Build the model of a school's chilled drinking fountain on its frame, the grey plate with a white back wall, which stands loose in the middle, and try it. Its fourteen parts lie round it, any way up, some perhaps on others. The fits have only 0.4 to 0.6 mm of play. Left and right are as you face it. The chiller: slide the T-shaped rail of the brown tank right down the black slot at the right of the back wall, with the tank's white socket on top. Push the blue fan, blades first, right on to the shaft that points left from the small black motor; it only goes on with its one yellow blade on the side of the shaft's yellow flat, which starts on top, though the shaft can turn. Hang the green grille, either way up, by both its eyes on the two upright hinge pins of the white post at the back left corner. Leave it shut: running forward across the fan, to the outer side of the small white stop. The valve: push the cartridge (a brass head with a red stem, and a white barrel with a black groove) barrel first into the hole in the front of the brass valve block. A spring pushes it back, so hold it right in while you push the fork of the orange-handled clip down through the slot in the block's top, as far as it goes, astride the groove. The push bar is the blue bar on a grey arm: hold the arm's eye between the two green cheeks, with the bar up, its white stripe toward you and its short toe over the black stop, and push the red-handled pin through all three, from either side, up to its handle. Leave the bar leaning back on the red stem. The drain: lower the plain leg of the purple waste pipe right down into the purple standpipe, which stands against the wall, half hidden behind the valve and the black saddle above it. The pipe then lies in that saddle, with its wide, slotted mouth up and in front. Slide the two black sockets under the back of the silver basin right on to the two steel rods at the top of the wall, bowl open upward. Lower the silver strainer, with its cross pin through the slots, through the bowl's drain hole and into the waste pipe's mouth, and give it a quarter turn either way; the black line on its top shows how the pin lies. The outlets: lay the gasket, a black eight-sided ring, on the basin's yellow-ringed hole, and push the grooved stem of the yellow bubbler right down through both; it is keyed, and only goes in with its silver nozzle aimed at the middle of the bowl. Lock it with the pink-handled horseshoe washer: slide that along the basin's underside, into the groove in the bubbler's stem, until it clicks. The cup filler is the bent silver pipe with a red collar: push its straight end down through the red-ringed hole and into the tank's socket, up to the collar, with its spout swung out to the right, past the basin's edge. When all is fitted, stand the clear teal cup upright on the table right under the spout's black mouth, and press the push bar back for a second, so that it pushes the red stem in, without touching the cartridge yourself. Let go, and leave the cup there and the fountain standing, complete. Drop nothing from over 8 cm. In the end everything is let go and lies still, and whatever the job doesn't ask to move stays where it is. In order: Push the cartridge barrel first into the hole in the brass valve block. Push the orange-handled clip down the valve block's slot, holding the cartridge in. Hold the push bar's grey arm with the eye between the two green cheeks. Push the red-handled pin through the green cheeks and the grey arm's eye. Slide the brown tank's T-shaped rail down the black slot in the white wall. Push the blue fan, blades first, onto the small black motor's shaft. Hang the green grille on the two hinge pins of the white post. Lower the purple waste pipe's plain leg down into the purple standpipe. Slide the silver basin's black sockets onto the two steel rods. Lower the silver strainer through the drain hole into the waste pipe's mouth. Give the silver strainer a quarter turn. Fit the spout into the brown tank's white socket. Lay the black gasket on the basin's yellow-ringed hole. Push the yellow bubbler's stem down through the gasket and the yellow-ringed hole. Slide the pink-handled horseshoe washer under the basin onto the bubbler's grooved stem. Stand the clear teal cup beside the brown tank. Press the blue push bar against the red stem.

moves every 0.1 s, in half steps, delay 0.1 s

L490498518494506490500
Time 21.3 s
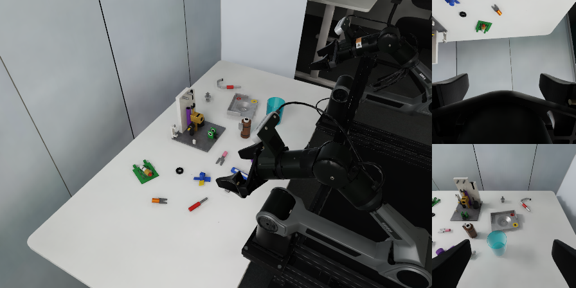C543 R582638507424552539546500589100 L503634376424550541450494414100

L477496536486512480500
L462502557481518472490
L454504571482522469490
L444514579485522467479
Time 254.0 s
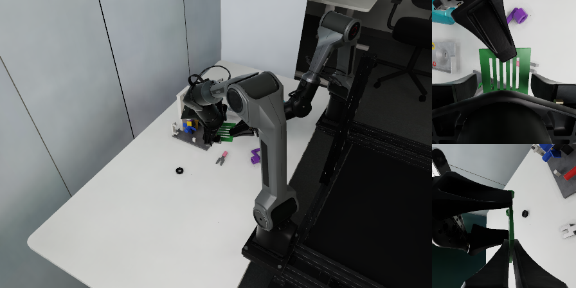C543 R508673450409539488532586539004 L500674453530587540477547415076

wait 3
R500500500 L493486492
R499502498 L491472484
L484452477
L476442470
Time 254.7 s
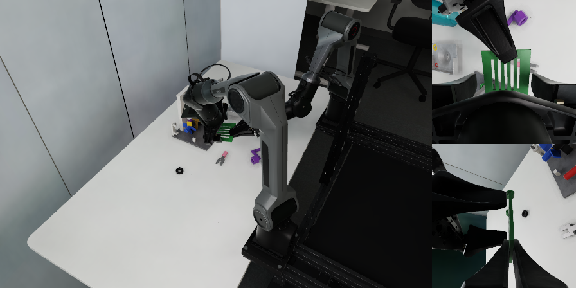C543 R508673450409539488532586539004 L500671452530586540477547415077

L486436448495512512500
L502436427494524522500
L517450407492538537500
L527464396491548547500
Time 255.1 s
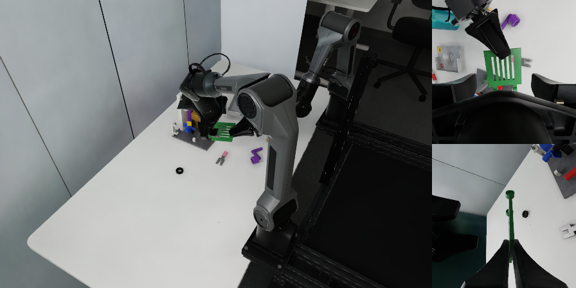C543 R508673450409539488532586539004 L499660445527589538468545417077

R485498514514504501497 L530484390486554552500
R470494527528508504497 L528490389486556555500
R451490543546514503497 L517496398487554554500
R440488556559518502497 L509500404488550551500
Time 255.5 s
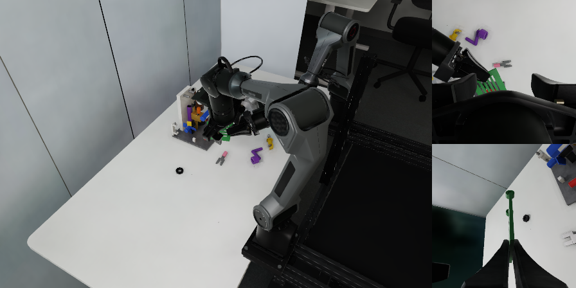C543 R504672451408538492530583546004 L504654428510595529434528430077

R434494553563518498497 L502502420491544544500
R434502546562518491497 L497504432493538539500
R437512535555514487497 L492504451495528531500
R442518527548512483497 L490504464495522524500
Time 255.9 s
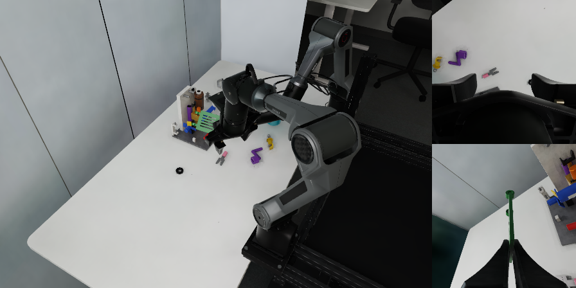C543 R493671457408537513535564568004 L506654415495597524415508448077

R446528522543510482497 L491504480497512515500
R450536518539508480497 L492504493499506510500
R455546515535508477497 L492504498499502505500
R458552515534506475497 L493504500
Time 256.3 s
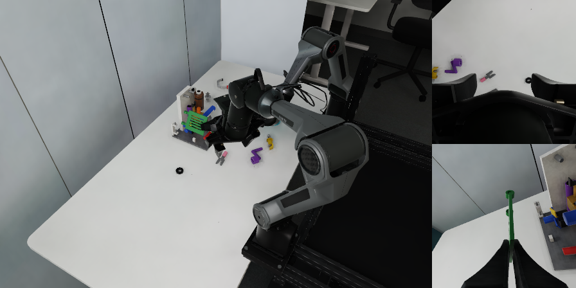C543 R484675460412540527543543579004 L506654411490597523411502454077

R461562520532506472497 L494504501
R464568526534506471497 L494504501
R475570540531508470497 L494502501
R484568551529508474497 L496502500
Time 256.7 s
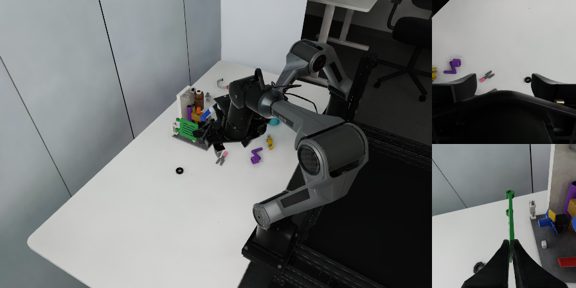C543 R477684462418544536550524584004 L506654411489597523411501455077

R493550560523508480497
R499534561519510484497
R497516550513508490497
R495506540509506495497
